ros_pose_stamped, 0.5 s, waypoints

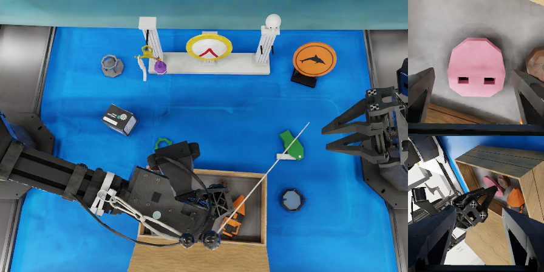R 6 -222 204, -1 85 -53, -39 -49 -78, 41. L -112 30 76, 15 5 -99, 31 -95 0, 69. Camera -137 -2 687, 28 1 -96, 2 -100 -1
right_pose: {position: {x: 0.0057, y: -0.2223, z: 0.2041}, orientation: {x: -0.858, y: 0.170, z: 0.100, w: 0.474}}
right_gripper: {position: 0.0410}
left_pose: {position: {x: -0.1118, y: 0.0304, z: 0.0755}, orientation: {x: -0.984, y: -0.157, z: -0.076, w: 0.014}}
left_gripper: {position: 0.0694}

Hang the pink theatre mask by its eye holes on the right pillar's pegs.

right_pose: {position: {x: 0.0059, y: -0.2225, z: 0.2041}, orientation: {x: -0.858, y: 0.171, z: 0.099, w: 0.474}}
right_gripper: {position: 0.0413}
left_pose: {position: {x: -0.1118, y: 0.0280, z: 0.0637}, orientation: {x: -0.985, y: -0.156, z: -0.076, w: 0.015}}
left_gripper: {position: 0.0696}
